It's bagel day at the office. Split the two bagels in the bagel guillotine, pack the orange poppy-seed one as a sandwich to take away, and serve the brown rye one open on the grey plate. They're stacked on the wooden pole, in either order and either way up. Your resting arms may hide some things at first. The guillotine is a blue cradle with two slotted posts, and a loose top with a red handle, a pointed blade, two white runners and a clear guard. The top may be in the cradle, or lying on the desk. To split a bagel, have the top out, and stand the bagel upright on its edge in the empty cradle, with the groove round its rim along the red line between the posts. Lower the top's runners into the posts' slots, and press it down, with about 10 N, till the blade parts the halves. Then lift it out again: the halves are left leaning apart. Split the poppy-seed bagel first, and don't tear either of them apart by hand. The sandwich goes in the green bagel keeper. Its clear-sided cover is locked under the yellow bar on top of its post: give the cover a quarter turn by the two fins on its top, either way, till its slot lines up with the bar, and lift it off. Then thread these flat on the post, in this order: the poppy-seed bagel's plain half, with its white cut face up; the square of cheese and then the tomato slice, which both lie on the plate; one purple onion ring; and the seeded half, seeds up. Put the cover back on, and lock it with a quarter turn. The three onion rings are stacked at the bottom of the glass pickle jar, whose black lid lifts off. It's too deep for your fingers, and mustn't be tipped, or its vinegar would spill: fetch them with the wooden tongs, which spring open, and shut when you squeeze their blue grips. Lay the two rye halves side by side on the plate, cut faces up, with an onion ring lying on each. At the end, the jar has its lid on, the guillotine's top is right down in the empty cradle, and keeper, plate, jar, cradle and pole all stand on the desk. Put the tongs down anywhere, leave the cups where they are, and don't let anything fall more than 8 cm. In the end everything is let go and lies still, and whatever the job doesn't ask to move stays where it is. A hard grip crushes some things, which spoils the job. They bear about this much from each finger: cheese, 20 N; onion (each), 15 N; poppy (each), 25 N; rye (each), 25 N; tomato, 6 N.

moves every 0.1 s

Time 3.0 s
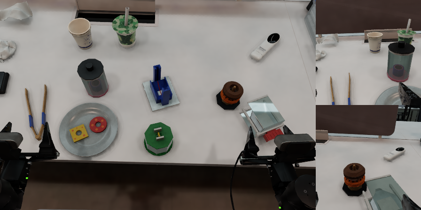C562 R573648314495508600600502505088 L423647315497505600600502503088

R496501500497499504462
R491501501495498507462
R485500502491498512475
R483499502489499516494
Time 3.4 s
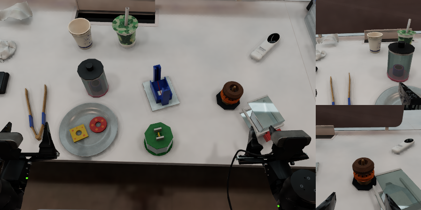C562 R569649314491515598599509508051 L423647315497505600600502503088

R482499502487499517500
R482500502486500518500
R481500502485501517500
R481500502485502517500
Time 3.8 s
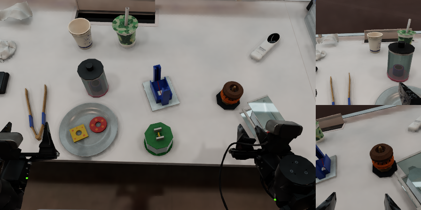C562 R561649315484531594595530506051 L423647315497505600600502503088

R481500502484503516500
R480500502484503516500
R480500501483504515500
R480500501483504515500
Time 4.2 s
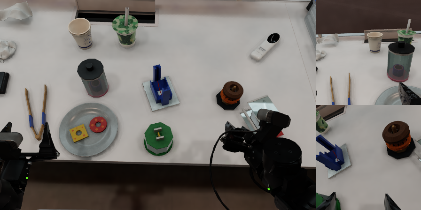C562 R552650315477550584587549494051 L423647315497505600600502503088

R479500501483506514500
R478500501482506513500
R478500501482507512500
R479499501481507511500
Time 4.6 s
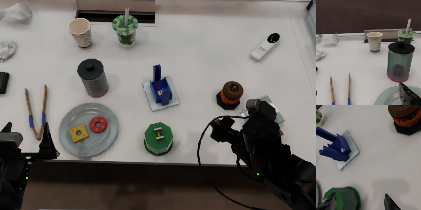C562 R543651316474565572578558476051 L423647315497505600600502503088

R477500500481508510500
R477500500481508510500
R477501499480509508500
R477501499480510507500
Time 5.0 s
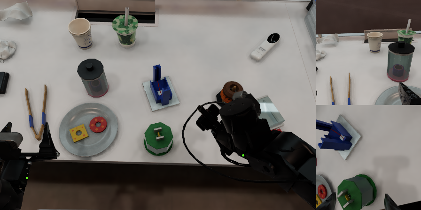C562 R535651317473576559570557457051 L423647315497505600600502503088

R477501499480511505500
R478502499480512504500
R478502498481512503500
R478502497481513502500
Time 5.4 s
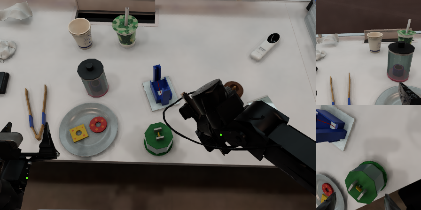C562 R524651317476589540559546433051 L423647315497505600600502503088

R478502498481514500500
R478503498481514498500
R479504497481515496500
R479505496482515495500
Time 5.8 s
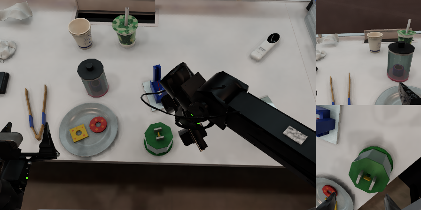C562 R514652318484596522547527416051 L423647315497505600600502503088

R489504495488510496500
R492504495490509496500
R491503497490510495500
R489506497490510495500
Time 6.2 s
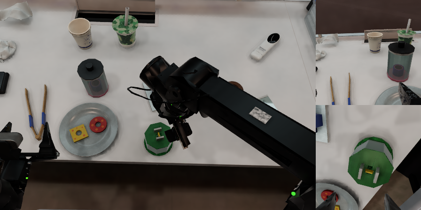C562 R508654318490599511537514408051 L423647315497505600600502503088

R496504495493506496500
R500503496495505496500
R500504497495505495500
R499506497495506495500
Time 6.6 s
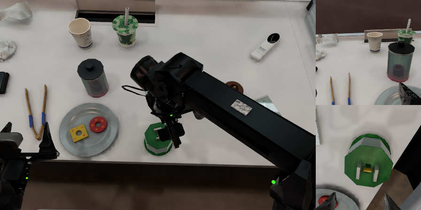C562 R506657318495600505532507405051 L423647315497505600600502503088

R500506496495506495500
R500505497495505496500
R500505497495505495500
R501503497496504496500
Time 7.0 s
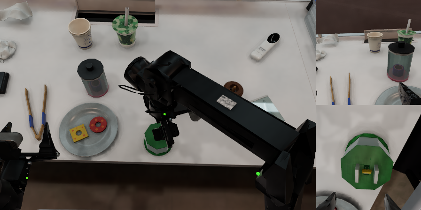C562 R505659318499600501527501404051 L423647315497505600600502503088

R503500496498502497500
R504498496
R504498497
R504498497
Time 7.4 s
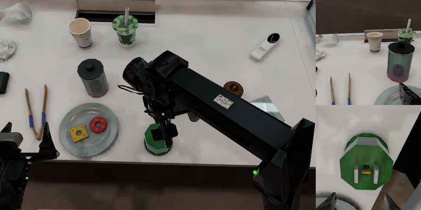C562 R504659318500600500525500403051 L423647315497505600600502503088

R504498497
R503498498
R502498499
R502498500
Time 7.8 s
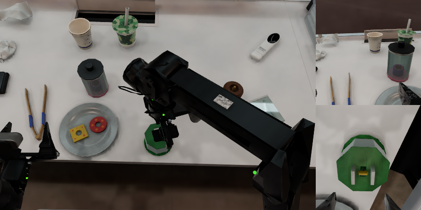C562 R505659317501600499525499403051 L423647315497505600600502503088

R501498500
hold
hold
hold
R500505500
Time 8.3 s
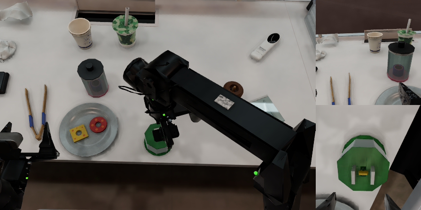C562 R506659317501600499525499403051 L423647315497505600600502503088

R500510500
R499516500
R498517501
R498515501501499501500
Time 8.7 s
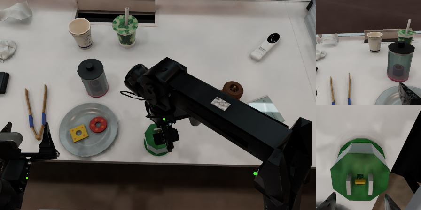C562 R506664316502600499525498403051 L423647315497505600600502503088

R498509501
R498507502
R498507501
R499509501
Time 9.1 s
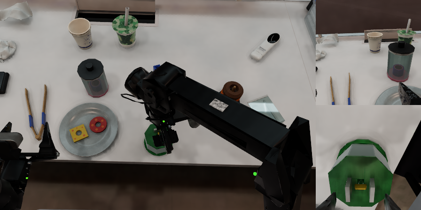C562 R506667316501600500525499403051 L423647315497505600600502503088

R499510501
R499510501
R499510501
R499507501
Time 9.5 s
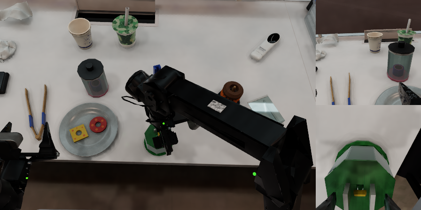C562 R506669316501600500525500403051 L423647315497505600600502503088

R499504501
R500504501
R500504500
R500504500
R500503500
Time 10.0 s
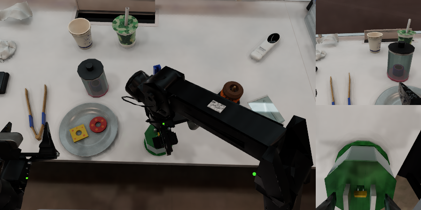C562 R505670316501600500525500403051 L423647315497505600600502503088

R500502501
R500502500
hold
hold
hold
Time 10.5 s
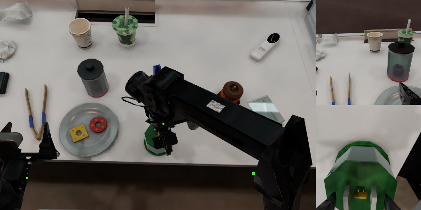C562 R505670317501600500525500403051 L423647315497505600600502503088

R500500500500500500480
R500501500500500500480
R500500500500500500489
hold
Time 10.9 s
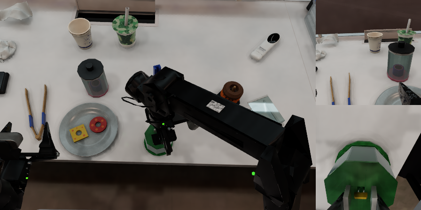C562 R505670317501600500525500403032 L423647315497505600600502503088

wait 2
R500500500
hold
R500500500500478500500
R500501500501455500500
R500501500501441499500
R500501500501437499500
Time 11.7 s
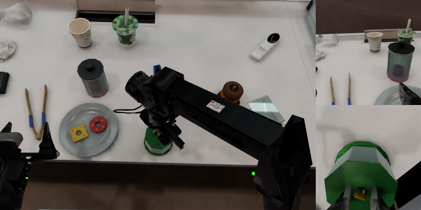C562 R505670317501600501570500429032 L423647315497505600600502503088

R500500500501436499500
R500500500501436499500
R500500500501436499500
R499500500501435499500
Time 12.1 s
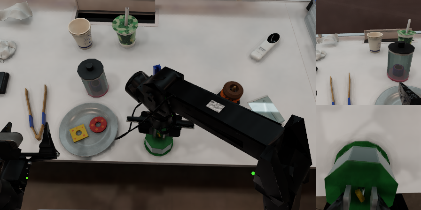C562 R506670317500600501600500499033 L423647315497505600600502503088

R499500500500458500500
R499500500500481500500
R499500500500495500500
hold
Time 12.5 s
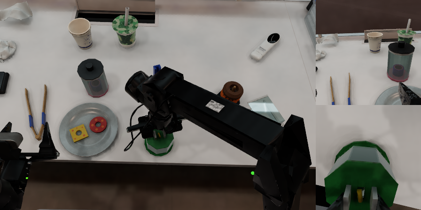C562 R505671317500600501597500525033 L423647315497505600600502503088

hold
hold
R498500500500491500490
R498500500500483500490
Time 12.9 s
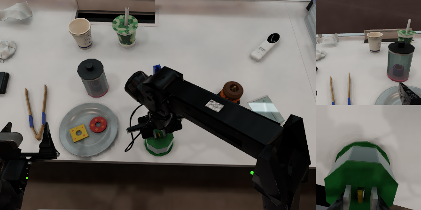C562 R505671317500600501595500531032 L423647315497505600600502503088

R498500499500486500490
R499500499500493500490
R499499499
R500498500
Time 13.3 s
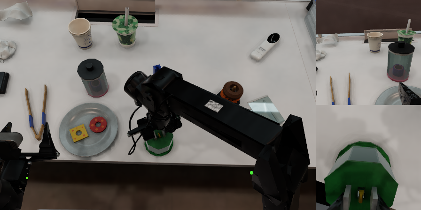C562 R505671317500600501592500540032 L423647315497505600600502503088

R500496499
R500493499
R499490500
R499489500
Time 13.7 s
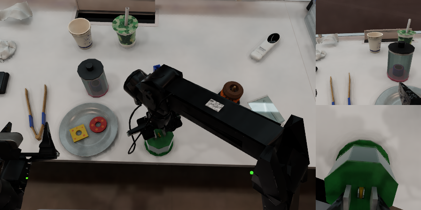C562 R505669317500600501592499540032 L423647315497505600600502503088

R499492500
R500496499
R500497500
R499497500
R499497500
R499497500
R499497500
R500498500
R500498500
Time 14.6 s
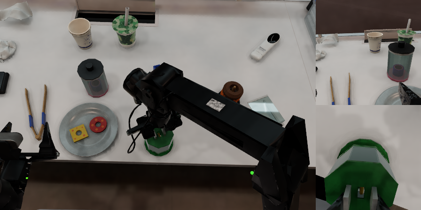C562 R505667317500600501592499540032 L423647315497505600600502503088

hold
hold
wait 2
R500489500
R500478500
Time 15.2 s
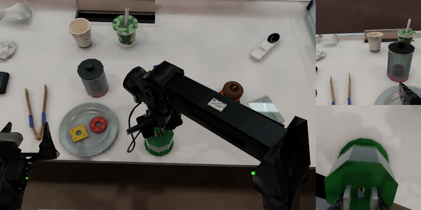C562 R505665317500600501592500540032 L423647315497505600600502503088

R501467499
R502463498
R507469497
R511478497
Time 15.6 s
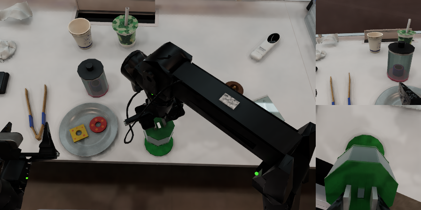C562 R505652317499600502592500540032 L423647315497505600600502503088

R524489499
R534492503
R535496504
R533502503
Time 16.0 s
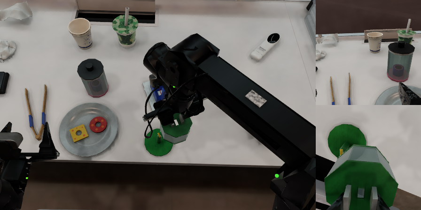C562 R517649318500600501592500539032 L423647315497505600600502503088

R534506504
R532507504
R532509506
R533512505
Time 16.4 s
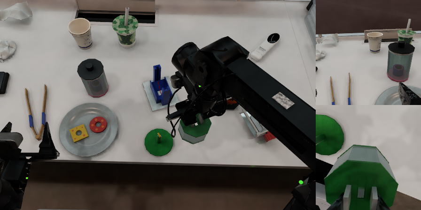C562 R530652319500600500592500539032 L423647315497505600600502503088

R530513505
R530515505
R529517505
R527516504501498500490
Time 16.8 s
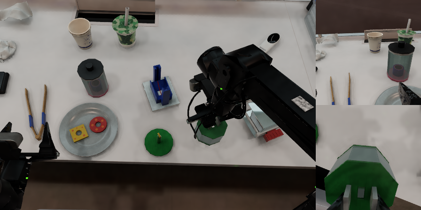C562 R542657320500600500592500539032 L423647315497505600600502503088

R516511504
R510512504
R509514503
R509514503
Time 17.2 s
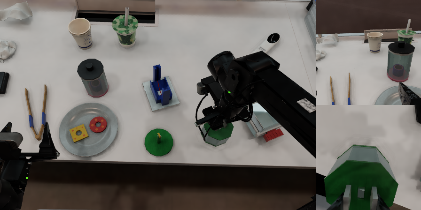C562 R547661321500600501592500540032 L423647315497505600600502503088

R507511503
R505510503
R505509502
R505508502
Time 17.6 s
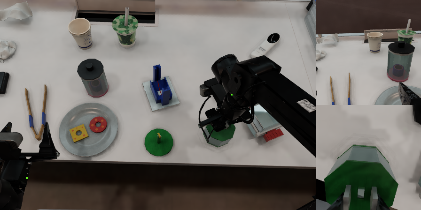C562 R549665322500600501591500540032 L423647315497505600600502503088

R504508501
R504508501
R503506501
R502503502
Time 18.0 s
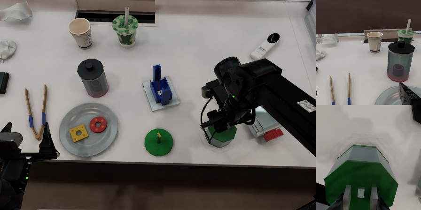C562 R551667322500600501591500541032 L423647315497505600600502503088

R500502501
hold
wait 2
R500506500
R500509500
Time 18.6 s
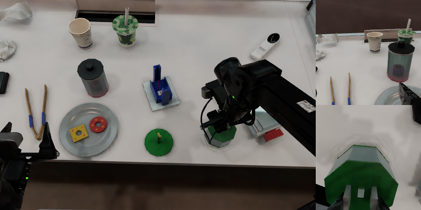C562 R551668322499600501591500541032 L423647315497505600600502503088

R500510501
R500506501
R500507501
R500508500
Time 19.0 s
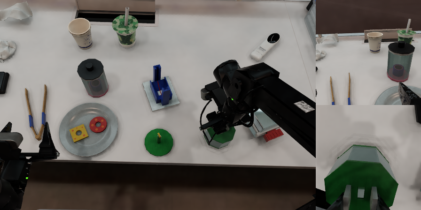C562 R550670322499600502591500541032 L423647315497505600600502503088

R500510500
R500508501
R500505501
R500503500
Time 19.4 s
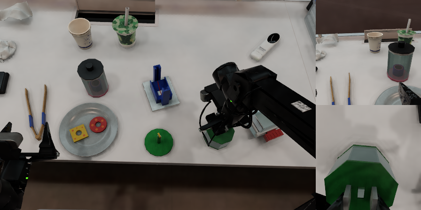C562 R550672322499600502591500541032 L423647315497505600600502503088

R500502500
R500502500
hold
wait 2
R500501500500500500540
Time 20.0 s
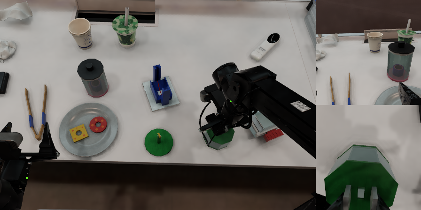C562 R550672322499600501591500541037 L423647315497505600600502503088

R500501500500500500540
R501500500500500500540
R501500500500500500522
R500500499500500500509
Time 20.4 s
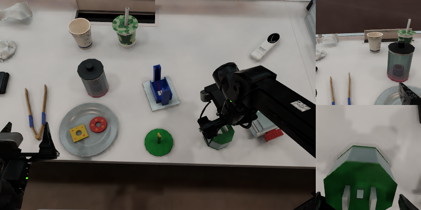C562 R551672322499600502591500541082 L423647315497505600600502503088

R500500499
hold
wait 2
R500491500
R500483500
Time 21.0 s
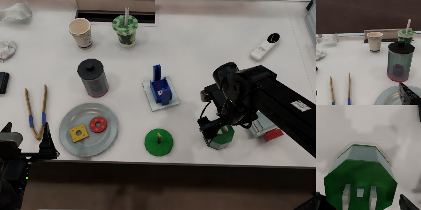C562 R551672322499600501591500541083 L423647315497505600600502503088

R502472502505498502500
R505466503509497505500
R514471511514496507500
R520479519516495509500
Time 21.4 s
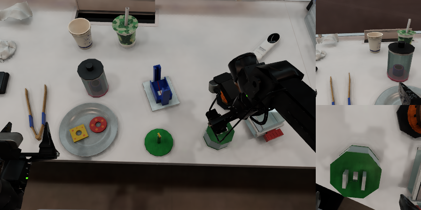C562 R553661324493599512590501543083 L423647315497505600600502503088

R523489525518493509500
R522492527519492510500
R520496529520492510500
R519497531521493510500
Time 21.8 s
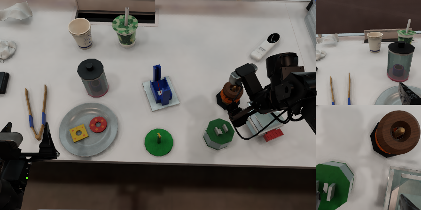C562 R562659333480593531587503548083 L423647315497505600600502503088

R510498521514494506500
R508498520513495506500
R507501520513495506500
R510502521513496506500
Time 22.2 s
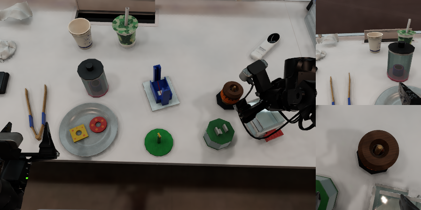C562 R567660340469583546584502554083 L423647315497505600600502503088

R505500516509496504500
R501501513508496504500
R499504511507497504500
R499505511507498504500
